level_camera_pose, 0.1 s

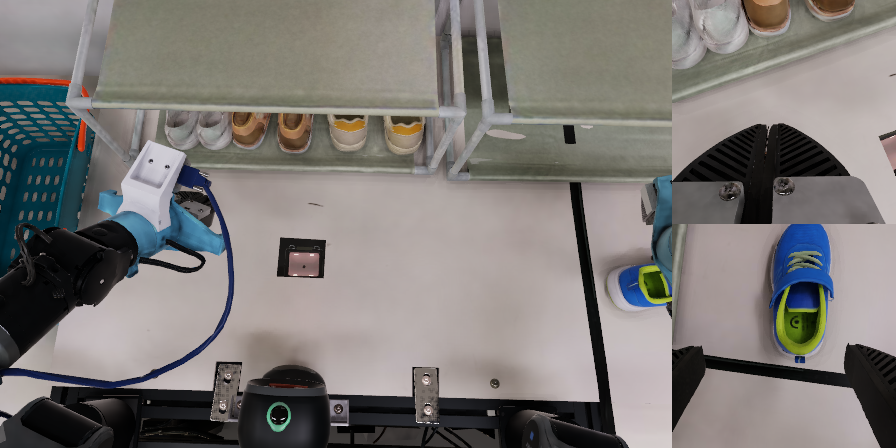R 409 566 122, 39 91 12, 13 8 -99, 96. L -188 620 216, 22 81 55, 93 0 -37, 0. Camera 846, 0 96 29, 100 0 0
R602641280539591512513508401096 L453655304522581555593500463000

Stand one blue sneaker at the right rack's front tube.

R605642277541591503506501400096
